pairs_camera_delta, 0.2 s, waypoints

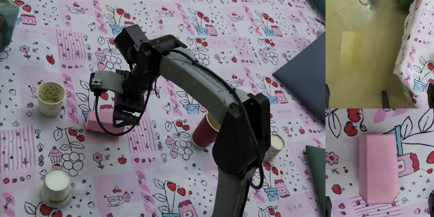R -117 -2 875, -49 49 72, -3 -84 55, 98. L -332 141 434, -53 9 84, 79 -31 53, 98. Camera 846, 33 -52 -79

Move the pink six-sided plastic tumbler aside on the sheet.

R: position x=-11 y=+10 z=+11 rotation rx=+0.3 ry=-0.1 rz=+0.3
